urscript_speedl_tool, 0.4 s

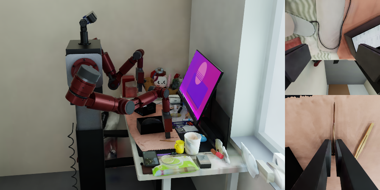R 154 868 1658, 8 100 0, 4 0 -100, 6. L -24 756 2225, -3 100 -1, 14 0 -99, 78. Camera 882, 0 34 94, 100 0 0

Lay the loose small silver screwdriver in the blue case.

speedl(in_tool([0.002, -0.002, -0.006, 0.00, 0.00, 0.00]), a=5) # right
rq_move(238) # right
speedl(in_tool([0.000, 0.000, 0.000, 0.00, 0.00, 0.00]), a=5) # left
rq_move(1) # left
